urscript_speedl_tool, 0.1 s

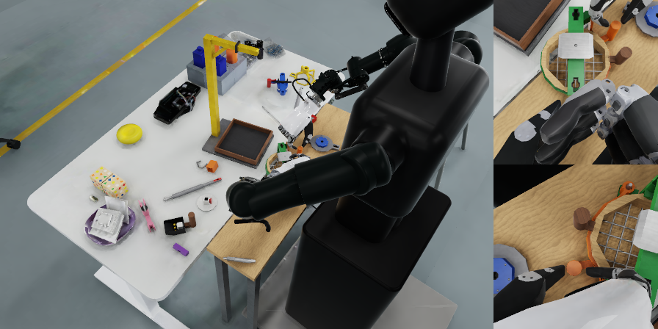R 190 1099 954, 18 89 -41, -91 -1 -42, 22, tips -15 122 191, -16 172 200, -26 128 150, -48 134 143, -69 139 137. L 145 1056 808, -7 87 50, 99 0 15, 32, tips 57 129 192, 60 183 201, 60 135 146, 80 139 136, 101 145 128. Camera 1143, 0 78 62, 100 0 0

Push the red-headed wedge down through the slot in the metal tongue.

speedl(in_tool([0.026, 0.003, -0.048, 0.00, 0.00, 0.00]), a=5) # right
rq_move(182) # right
set_thumb([0.000, 0.000, 0.000]) # right
set_index([0.000, 0.000, 0.000]) # right
set_middle([0.000, 0.000, 0.000]) # right
set_ring([0.000, 0.000, 0.000]) # right
set_little([0.000, 0.000, 0.000]) # right
speedl(in_tool([0.000, 0.000, 0.000, 0.00, 0.00, 0.00]), a=5) # left
rq_move(158) # left
set_thumb([0.000, 0.000, 0.000]) # left
set_index([0.000, 0.000, 0.000]) # left
set_middle([0.000, 0.000, 0.000]) # left
set_ring([0.000, 0.000, 0.000]) # left
set_little([0.000, 0.000, 0.000]) # left
